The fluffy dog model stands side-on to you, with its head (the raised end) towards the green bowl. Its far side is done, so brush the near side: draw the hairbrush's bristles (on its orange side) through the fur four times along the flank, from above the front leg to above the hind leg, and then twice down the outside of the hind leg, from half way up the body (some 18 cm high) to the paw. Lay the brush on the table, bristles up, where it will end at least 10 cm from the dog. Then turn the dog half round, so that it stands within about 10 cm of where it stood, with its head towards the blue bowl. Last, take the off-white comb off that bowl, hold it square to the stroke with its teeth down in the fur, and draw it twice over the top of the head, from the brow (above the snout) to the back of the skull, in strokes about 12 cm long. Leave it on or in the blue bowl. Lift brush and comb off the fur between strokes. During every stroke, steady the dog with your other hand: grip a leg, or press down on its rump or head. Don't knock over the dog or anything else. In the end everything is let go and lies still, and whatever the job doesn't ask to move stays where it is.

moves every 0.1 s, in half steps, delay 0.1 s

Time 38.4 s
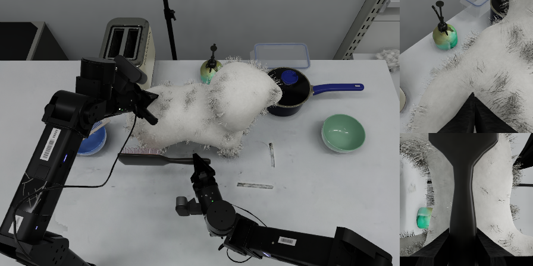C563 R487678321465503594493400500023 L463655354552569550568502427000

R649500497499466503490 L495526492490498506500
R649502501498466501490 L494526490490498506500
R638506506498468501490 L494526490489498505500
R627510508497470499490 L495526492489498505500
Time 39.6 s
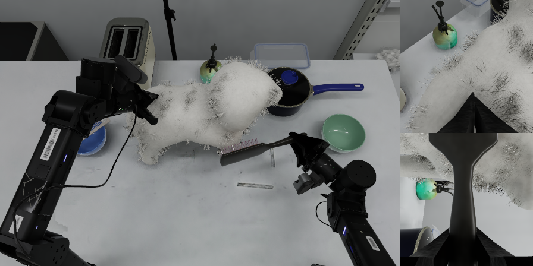C563 R548678339437502577496400500023 L463655354552569551568503427000

R474498504503512501490 L495526492489498505500
R456498478503520501490 L495526492489498505500
R440500469502528499490 L494526490489498505500
R434504470499532498490 L495526492489498505500
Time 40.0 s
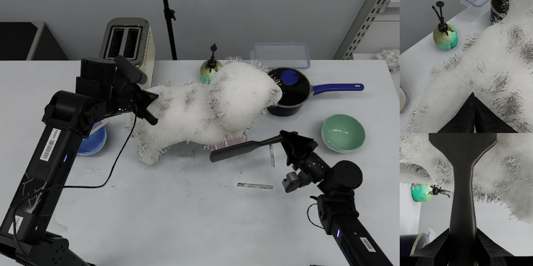C563 R539676336442500581497400497023 L463655354552569551568503427000

R430510478497534499490 L495526492489498505500
R432508486497536499490 L494526490489498505500
R435504494499534498490 L494526490489498505500
R437498497502532499490 L495526492489498505500
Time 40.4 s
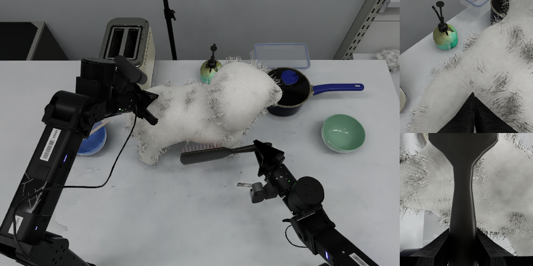C563 R521679331453504588495400502023 L463655354552569551568503427000

R432488497504528500490 L495526492489498505500
R434484496506526501490 L494526490489498505500
R431484496506524501490 L494526490489498505500
R426486492507520503490 L495526492489498505500
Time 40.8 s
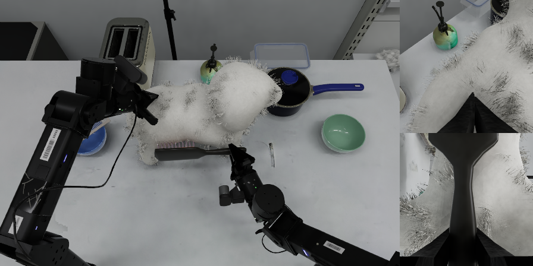C563 R505679329463504593493400502023 L463655354552569551568503427000

R422488492504518502490 L495526489489498505500
R426488495504518502490 L495526489489498505500
R431486496504518502490 L495526489489498505500
R437490497504516502490 L495526489489498505500
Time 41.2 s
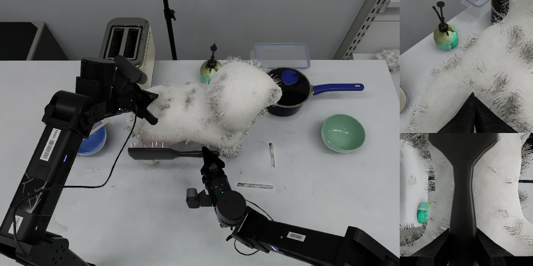C563 R489679327469504595492400501023 L463655354552569551568503427000

R469490477502502503490 L495526489489498505500
R496490455502490503490 L495526489489498505500
R526482448499488503490 L495526489489498505500
R542478450497490499490 L495526489489498505500
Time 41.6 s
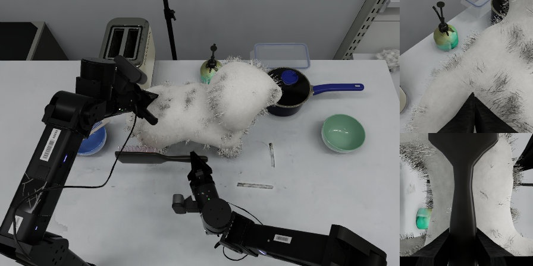C563 R484678322468503595493400501023 L463655354552569551568503427000

R550476471496500500490 L495526489489498505500
R547480485494506499490 L495526489489498505500
R529494494496506498490 L495526489489498505500
R513502499 L495526489487498506500
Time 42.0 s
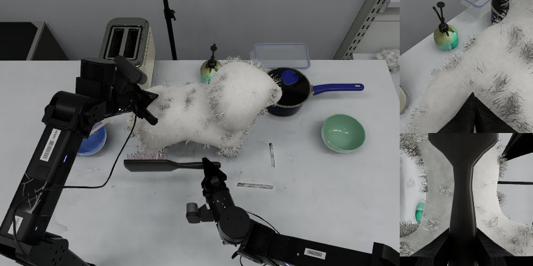C563 R493672317468505595493400503023 L463655354552569551568503427000

R503504498 L495526489487498506500
R502504499 L495526489487498506500
L495526489489498505500
L495526489489498505500
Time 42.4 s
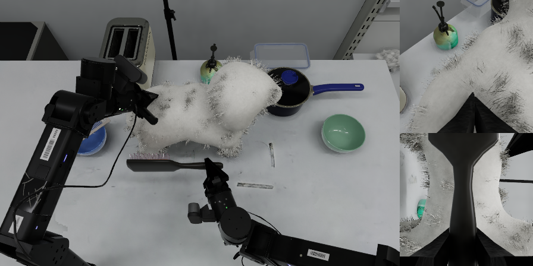C563 R493674317468506595491400503023 L463655354552569551568503427000

L495526489489498505500
L495526489489498505500
L495526489489498505500
L495526489489498505500
L495526489489498505500
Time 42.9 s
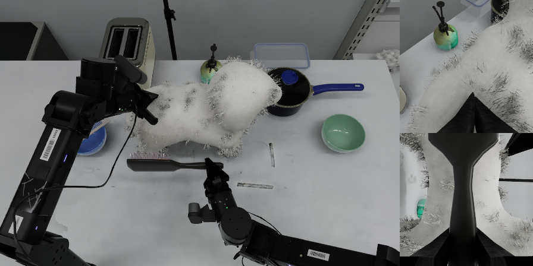C563 R493673317468505595492400503023 L463655354552569551568503427000

L495526489489498505500
L495526489489498505500
R501500525500504500490 L495526489489498505500
R503500550500510500490 L495526489489498505500
R504498556500512500490 L495526489489498505500
R503496546501510502490 L495526489489498505500
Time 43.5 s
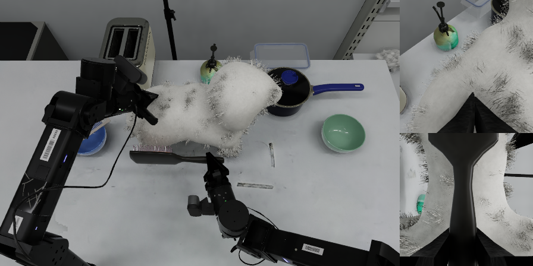C563 R494674324474506596491400504023 L463655354552569551568503427000

R490518530502500496490 L495526489489498505500
R484542520504496488490 L495526489487498506500
R481562514504498481490 L495526489487498506500
R477572512503500475490 L495528489487498506500
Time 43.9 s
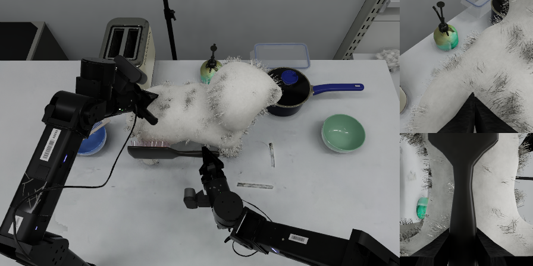C563 R490681327471506595487401502023 L463655354552569551568503427000

R473572510502504473490 L495526489489498505500
R470570509501506471490 L495526489489498505500
R472564508502506473490 L495526489489498505500
R475560509501506476490 L495526489489498505500
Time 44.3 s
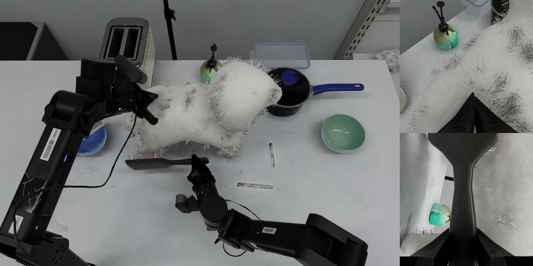C563 R482695327470511595472404502023 L463655354552569551568503427000

R491538508502506485490 L495526489489498505500
R503514508502506492490 L495526489489498505500
R507496477502504499490 L495526489489498505500
R505496447502500499490 L495526489489498505500
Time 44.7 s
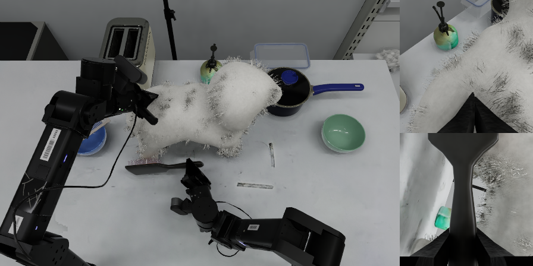C563 R481700327472512595465406502023 L463655354552569551568503427000

R519462432501496509490 L495526489489498505500
R533428437499496522490 L495526489489498505500
R553394464500502533490 L495526489489498505500
R559392484498502534490 L495526489489498505500
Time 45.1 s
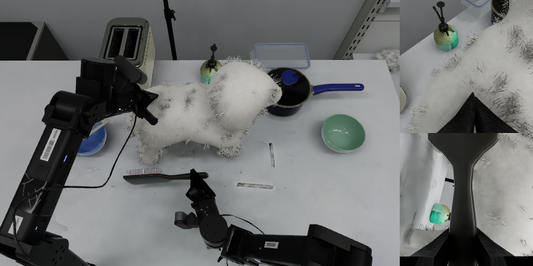C563 R486686315469507595478402500023 L463655354552569551568503427000

R547418515495508527490 L495526489489498505500
R532442536493516519490 L495526489489498505500
R516478549494512506490 L495526489487498506500
R510496553496506500490 L495526489487498506500
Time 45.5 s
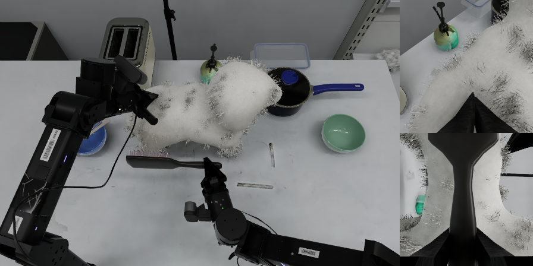C563 R493673319474504597493400502023 L463655354552569551568503427000

R504504547 L495528489487498506500
R497502537 L495526489489498505500
R489524524502494492490 L495526489489498505500
R486548518505496485490 L495526489489498505500
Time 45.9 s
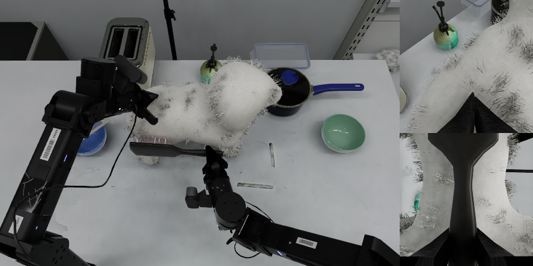C563 R493675327473505596493400504023 L463655354551569551568503427000

R481566514505498478490 L495526489489498505500
R477572512503500475490 L495526489489498505500
R473570510502502473490 L495526489489498505500
R470570509501506471490 L495526489489498505500
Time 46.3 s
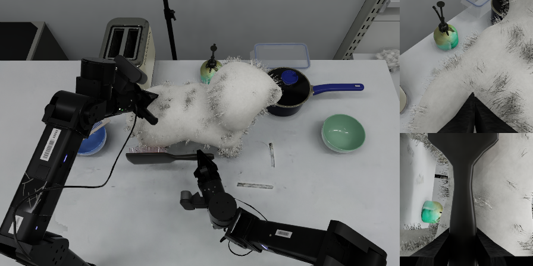C563 R487686328470507595482402501023 L463655354552569551568503427000

R472566508500506474490 L495526489489498505500
R475562509501506476490 L495526489489498505500
R491538508501506483490 L495526489489498505500
R503514508502506492490 L495526489489498505500
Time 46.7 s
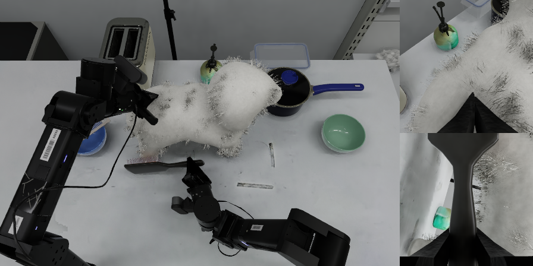C563 R481700328471513595466406502023 L463655354552569551568503427000

R505494485501506497490 L495526489489498505500
R503492460 L495526489489498505500
R500480439 L495526489489498505500
R498474433 L495526489489498505500
